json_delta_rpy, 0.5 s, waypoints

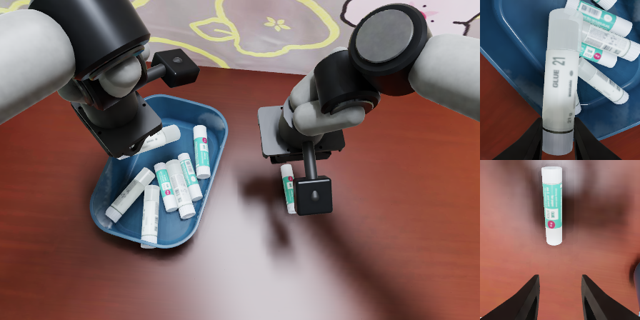R 462 -120 99, 9 -4 -100, 0 100 -4, 31. L 474 105 142, 1 2 -100, -82 -57 -2, 22. Camera 232 3 601, 41 -9 -91, -10 -99 5

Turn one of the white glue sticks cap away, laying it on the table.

{"right": {"position": {"x": 31.7, "y": 79.9, "z": 10.0}, "rotation": {"roll": -0.8, "pitch": -0.2, "yaw": -0.7}, "grip": 0.35}, "left": {"position": {"x": 34.4, "y": 101.5, "z": -15.1}, "rotation": {"roll": -6.4, "pitch": -8.3, "yaw": 25.4}, "grip": 0.17}}
